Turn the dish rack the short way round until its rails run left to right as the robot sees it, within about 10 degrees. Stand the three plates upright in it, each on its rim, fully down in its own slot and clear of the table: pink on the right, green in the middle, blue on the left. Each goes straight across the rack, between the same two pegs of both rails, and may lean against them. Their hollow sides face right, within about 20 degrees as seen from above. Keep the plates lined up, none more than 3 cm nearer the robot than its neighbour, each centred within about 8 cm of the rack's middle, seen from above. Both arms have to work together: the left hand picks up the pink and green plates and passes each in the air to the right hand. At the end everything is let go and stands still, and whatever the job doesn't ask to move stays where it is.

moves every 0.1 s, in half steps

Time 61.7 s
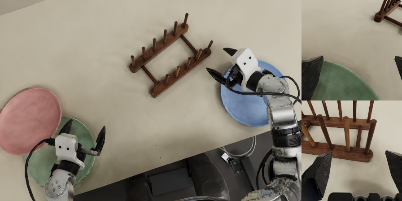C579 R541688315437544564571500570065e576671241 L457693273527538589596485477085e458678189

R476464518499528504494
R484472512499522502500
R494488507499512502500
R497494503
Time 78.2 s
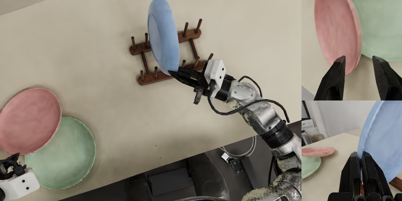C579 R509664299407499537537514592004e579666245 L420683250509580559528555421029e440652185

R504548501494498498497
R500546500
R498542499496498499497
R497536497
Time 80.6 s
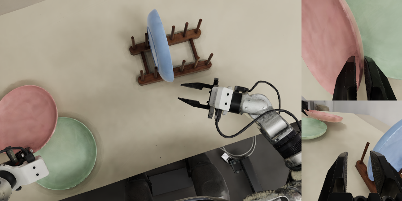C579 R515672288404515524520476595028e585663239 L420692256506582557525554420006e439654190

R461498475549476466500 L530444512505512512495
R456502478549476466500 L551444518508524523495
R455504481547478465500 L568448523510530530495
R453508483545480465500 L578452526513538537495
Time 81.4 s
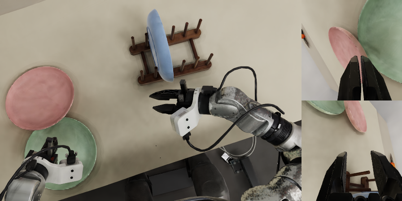C579 R499671282410540514479429567030e580658252 L441678261502577564480563425000e438650187

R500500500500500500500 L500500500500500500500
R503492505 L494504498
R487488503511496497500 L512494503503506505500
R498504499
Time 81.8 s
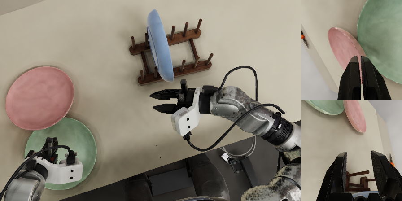C579 R499670283409539514480429567030e580658252 L441678261503577563482563424000e438650187

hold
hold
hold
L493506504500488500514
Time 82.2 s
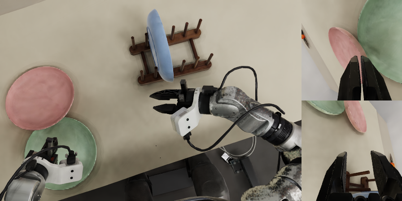C579 R499670283409539514479429567030e580658252 L441678261502577564482563424002e438650187

L487512509499478496509
L479522515498464491522
L474530518497454489515
L470532517497450489513
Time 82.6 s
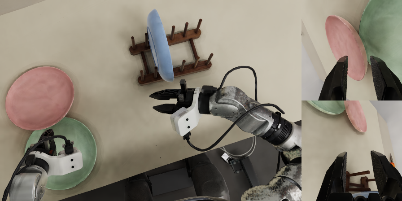C579 R499670283409540514479429567030e580658252 L438681264493577563501564423025e438652189

L472534513496450491505
L475532510496458493500
L479530507496464493500
L485524502495476495500
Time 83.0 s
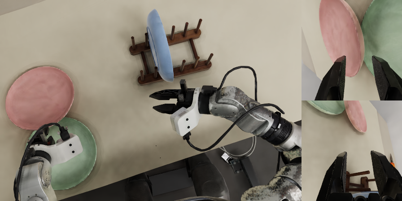C579 R499670283409540514479429567030e580658252 L434685267483578560522562425028e437653194

L487518501497482497500
L492512498496490499500
L494506498
L497504497
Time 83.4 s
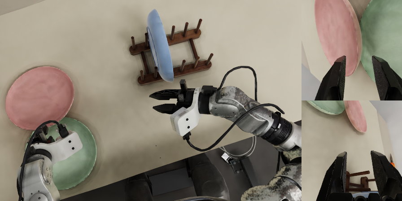C579 R499670283409540514479429567030e580658252 L433686267481579558527561425028e437654195

hold
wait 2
L495510505
L491520510498498501500
L487532517
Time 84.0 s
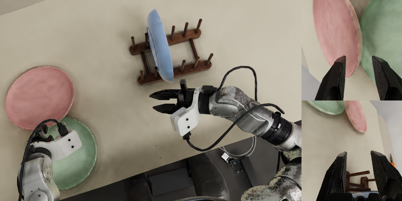C579 R499670283409540514479429567030e580658252 L432688268480580557528560425028e437655196

L484538520496498499500
L486540521
L488536522
L491528516
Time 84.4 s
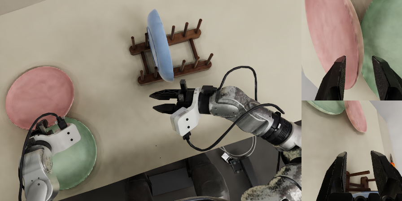C579 R499670283409540514479429567030e580658252 L430694272480581556529559425028e438658200

L492522514
L495510509
L498504506
L499498504501502502472
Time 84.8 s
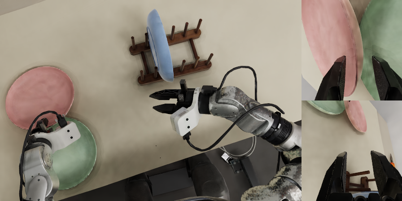C579 R499670283409540514479429567030e580658252 L429697273480581555529558424022e438659202

L501496504501502502472
L501496504502502501485
L501496502502500501495
L501494504502500501495
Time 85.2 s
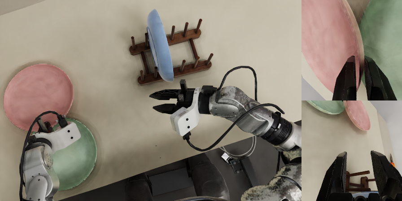C579 R499670283409540514479429567030e580658252 L429697273480581555529558424007e438659202

L501494504502500501495
R489502495508496494500 L503480505
R480502490518492488500 L503464505
R468504481531486477500 L512446501505512505495
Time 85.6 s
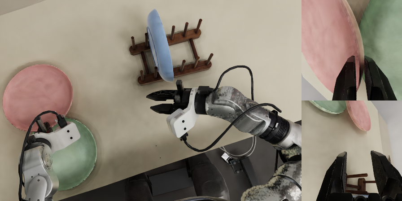C579 R497670282411543514474425561030e578657254 L429695272480582554528558423007e438658201

R461508477537484471500 L519436499506520508495
R455510475542482468500 L538438490505534512495
R457514476543482466500 L550442485506544514495
R462516479540484467500 L559444481508552517495
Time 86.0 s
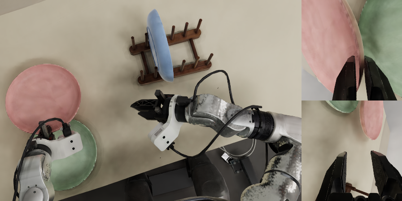C579 R488670278417554516454419537030e571655261 L434687268484581557509558419007e436652196

R464514480538484469500 L562442484511556520495
R471514486532488474500 L559442489512552518495
R477512487527490478500 L555446490512550518495
R487510494519494484500 L544452491511540513495
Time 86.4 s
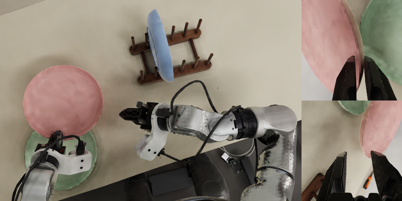C579 R483672275425563520440422518030e563652266 L443680264494578563479560423007e437647190

R491504495513496489500 L536462489507534512495
R496502499508498494500 L524472494506524508495
L518482495504518507495
L511490497501508502495
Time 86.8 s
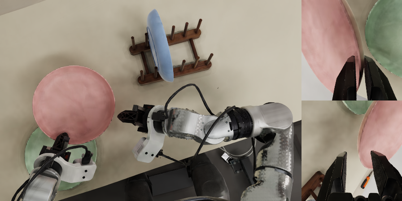C579 R482672274427565521436424514030e561651267 L447676263499576565466561428007e437647188

L506494500
R498496501 L502496501
L501496502
L501496502
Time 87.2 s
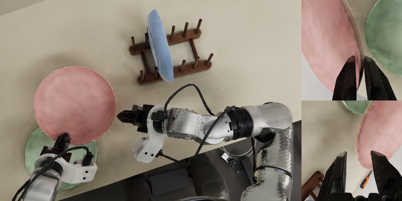C579 R482672274427565521437424513030e560651267 L448676263498576565465560429007e437647188

L501496502
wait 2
R490508506495500503500
R483516510492500506500
R473526513488498507500
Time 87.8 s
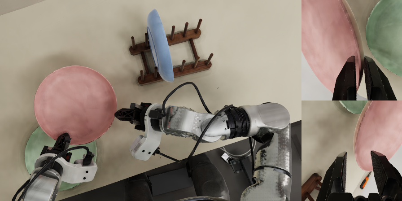C579 R480673276425563520439422514030e559652267 L448676263499576565465561429007e437647189

R471534515486498505500
R470534512491498504500
R471534509493500502500
R478528506
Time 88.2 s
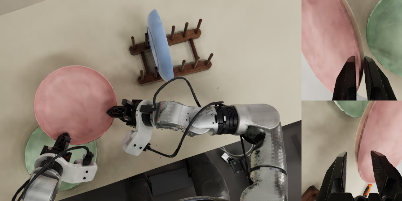C579 R474678277423562516440422518030e556655267 L448675263499576565465561429007e437647189

R482524505
R491514504
R496506499
R500500500500498500470
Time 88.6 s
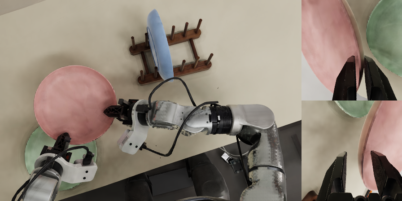C579 R473681278424563516440422519024e554656267 L448675263499576565465561429007e437647189

R498500499500498500470
R498500499500498500483
R501500498500500500495
R501500498500500500495
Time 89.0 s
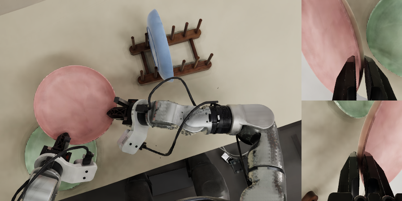C579 R472680278424562516440422518005e554656267 L448675263499576565465561429007e437647189

R501500498500500500495
L500502500500500500526
L500502500502500501526
L501502498500502500519
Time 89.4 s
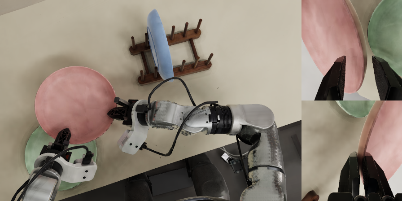C579 R473681278424563516439423518005e554656267 L448675263499575566466562429030e437647189

L501502498
L501504496
L499506496
L501504496
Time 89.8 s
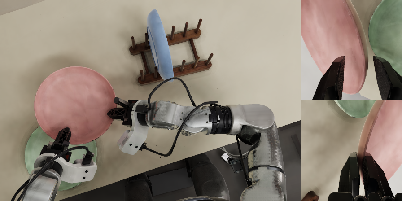C579 R472681278424563516440422518005e554656267 L448675263500575566465562430031e437647188

L502494492
L504482487
L505472474
L505464466
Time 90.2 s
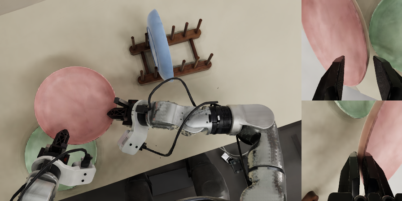C579 R472681278424563516440422518005e554656267 L448671261499575566465562430031e438648187

L497472449
L489484435496500499500
R515478504490504508496 L477516419493498494500
R531456509482508514496 L468540414492498492500
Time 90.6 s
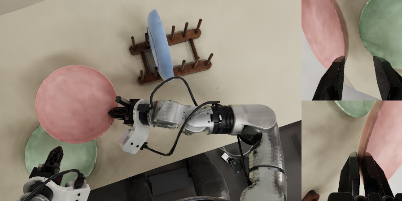C579 R474679279423562516442422521005e556656266 L445670250501575566469563429031e443654180

R552424514468514524496 L459568416488496484500
R559404512460516533496 L457582422484494481500e542512453
R569392515454520539496 L461586429485494479500e530504467
R571386513453520541496 L462586434485494479500
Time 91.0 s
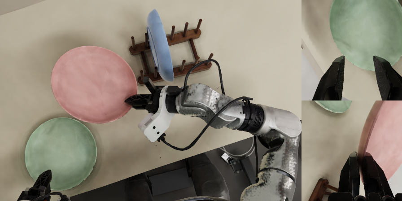C579 R486665283415551514460421547005e567655263 L437682238505578562480561424031e450658173

R574390516453520543496 L472574444488496482500
R578394519453520543496 L478566450488498484500
R577404521453520543496 L490548462491500489500
R579410524453520541496 L495536472492500490500
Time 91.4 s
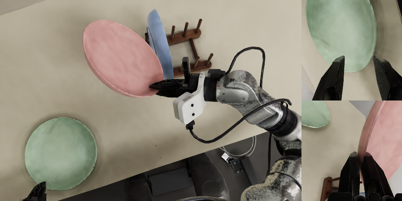C579 R500649286407533514487432572005e577654257 L432691232510580559487560421031e451660172

R577424528451520541496 L503522482493500494500
R579434530451522541496 L506514487495502496500
R574450531451522542496 L508508492
R570462534451522541496 L508508492
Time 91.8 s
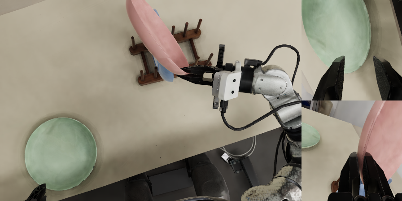C579 R513640292403515521512455589005e582656251 L432692231511581558487559420031e451660172

R562482538451522541496 L506508493
R555500540450522540496 L506508493
R543528541450522540496 L508508494
R534544543452522539496 L508506494
